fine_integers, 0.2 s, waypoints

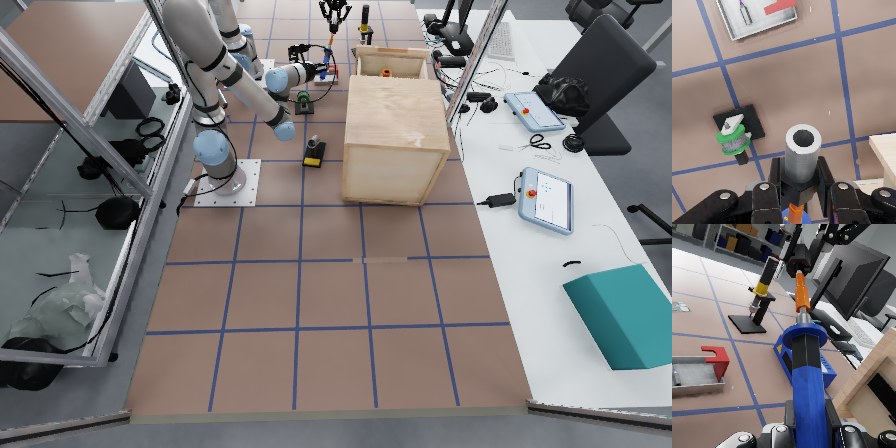R 413 41 262, 57 76 -31, 80 -41 44, 23. L 454 199 334, -7 -17 -98, 97 -23 -3, 27. Camera 424 -1124 996, 2 48 -88, 100 -2 2
41350,4060,26233,-17876,-15256,-16614,2267,45400,19908,33427,23846,18897,-2505,2697

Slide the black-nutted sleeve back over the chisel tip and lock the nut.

41340,4058,26235,-17877,-15259,-16610,20,45221,18802,33015,23872,18983,-2672,2
